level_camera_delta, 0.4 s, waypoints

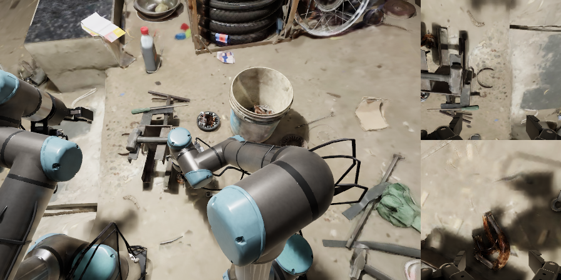R -126 958 468, -6 100 7, 33 8 -94, 88. L -416 593 470, -4 90 44, -100 -1 -6, 88. Camera 1004, -1 83 56, 100 2 0

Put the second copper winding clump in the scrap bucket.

R496502505500502500500
